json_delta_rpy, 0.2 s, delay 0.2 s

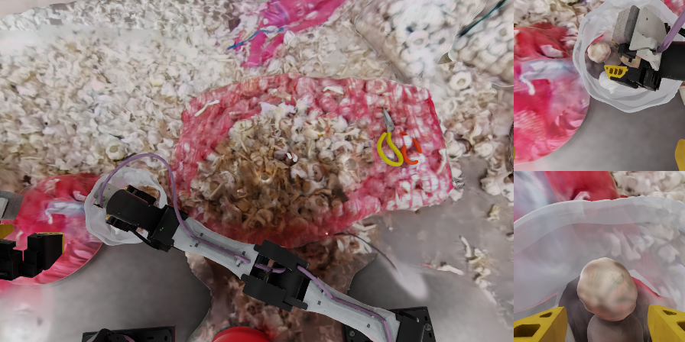R 337 345 70, 39 75 -54, 89 -46 0, 49. L 236 399 276, 48 -11 -87, -21 -98 1, 94. Camera 143 -4 789, 34 -2 -94, -7 -100 0

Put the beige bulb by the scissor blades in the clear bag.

{"right": {"position": {"x": 12.3, "y": -12.9, "z": 33.3}, "rotation": {"roll": 0.9, "pitch": -0.6, "yaw": -1.8}, "grip": 0.64}, "left": {"grip": 1.00}}
